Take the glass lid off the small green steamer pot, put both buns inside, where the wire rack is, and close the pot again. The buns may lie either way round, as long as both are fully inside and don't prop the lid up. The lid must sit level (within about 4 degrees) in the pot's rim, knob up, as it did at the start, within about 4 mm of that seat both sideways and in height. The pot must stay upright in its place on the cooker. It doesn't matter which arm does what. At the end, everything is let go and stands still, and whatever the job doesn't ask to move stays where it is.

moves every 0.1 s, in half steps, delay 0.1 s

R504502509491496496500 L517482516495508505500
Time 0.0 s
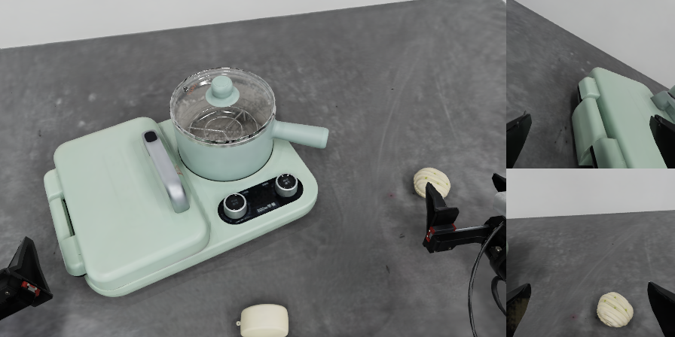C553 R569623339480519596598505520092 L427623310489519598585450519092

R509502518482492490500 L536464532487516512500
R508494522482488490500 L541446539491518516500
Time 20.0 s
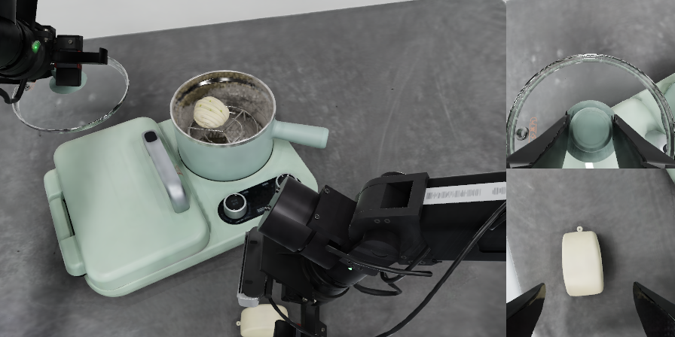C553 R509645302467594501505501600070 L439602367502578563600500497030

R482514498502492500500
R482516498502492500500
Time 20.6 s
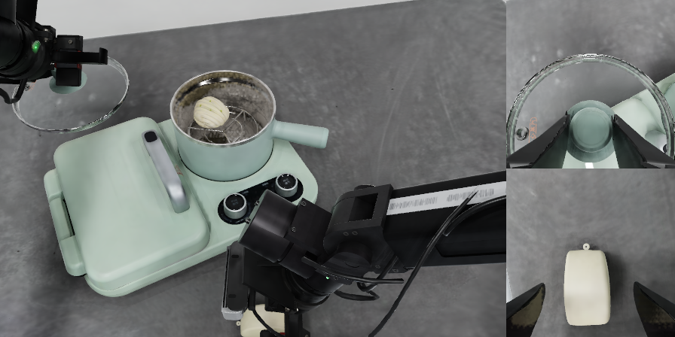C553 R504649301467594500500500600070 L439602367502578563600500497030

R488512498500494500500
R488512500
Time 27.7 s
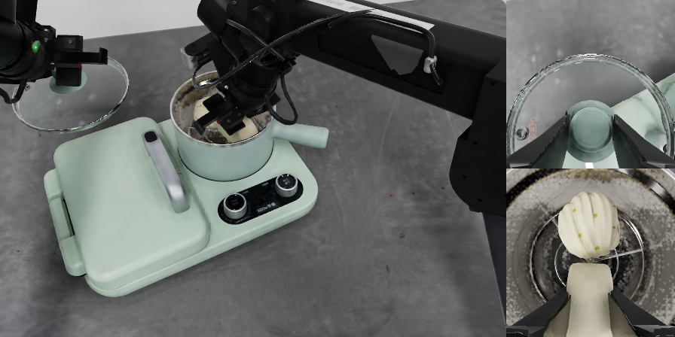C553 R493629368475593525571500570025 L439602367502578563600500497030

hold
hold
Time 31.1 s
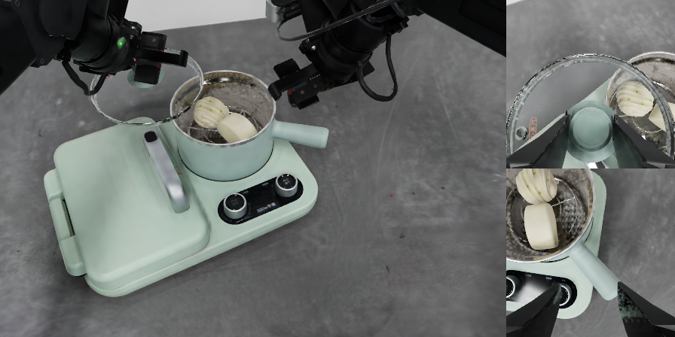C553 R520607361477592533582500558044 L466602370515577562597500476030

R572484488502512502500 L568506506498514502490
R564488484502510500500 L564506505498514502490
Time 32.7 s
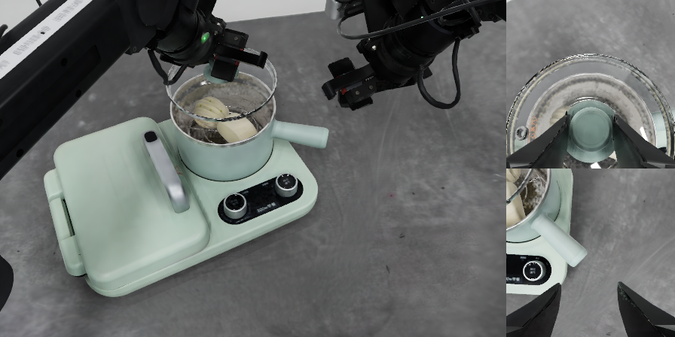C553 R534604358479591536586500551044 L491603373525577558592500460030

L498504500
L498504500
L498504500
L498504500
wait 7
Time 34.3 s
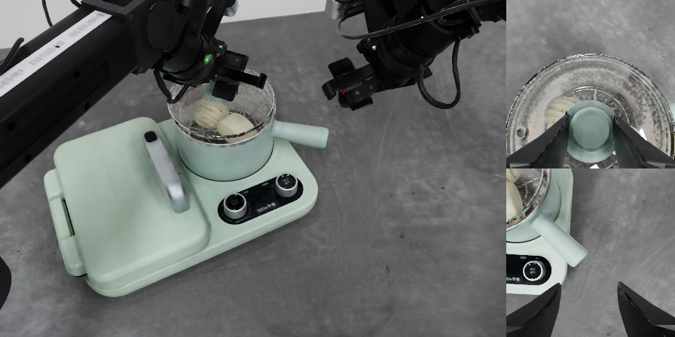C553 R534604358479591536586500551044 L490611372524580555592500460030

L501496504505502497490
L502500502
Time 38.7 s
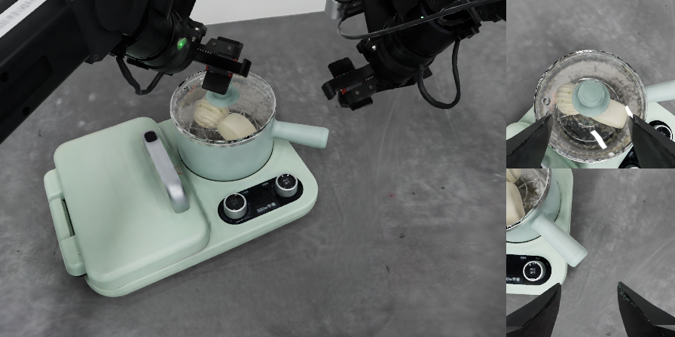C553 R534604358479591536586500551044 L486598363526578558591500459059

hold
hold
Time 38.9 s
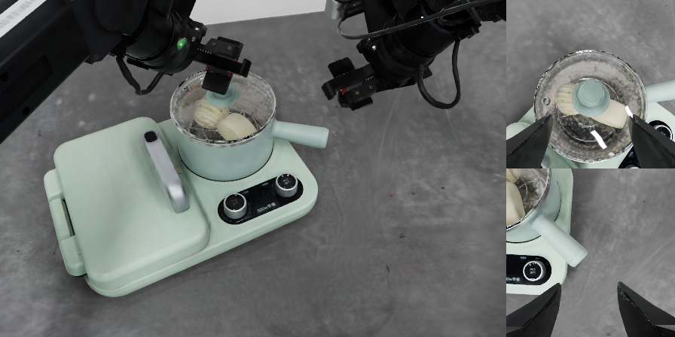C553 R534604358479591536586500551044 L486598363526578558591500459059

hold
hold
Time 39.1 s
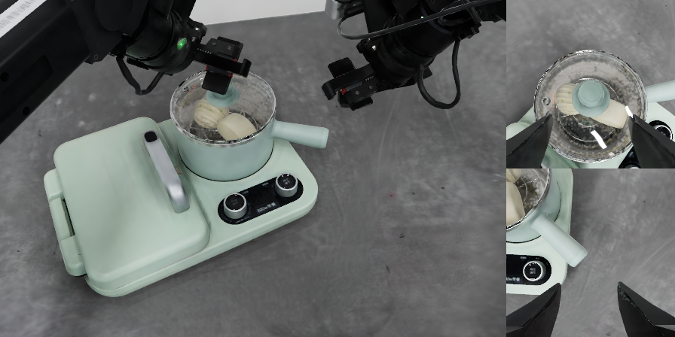C553 R534604358479591536586500551044 L486598363526578558591500459059

done
